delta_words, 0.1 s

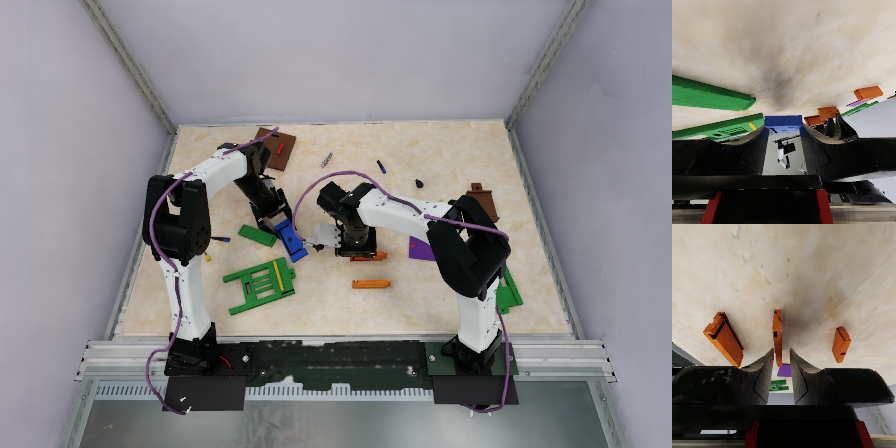R 61 822 368, -1 100 2, 0 -2 100, 24. L -161 811 432, 38 91 -20, 86 -26 45, 46. Camera 862, -2 88 48, 100 3 0

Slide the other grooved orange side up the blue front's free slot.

R right 5 down 4 near 4 tipnear 1 tipright 1 open 1 L tipaway 0 close 12
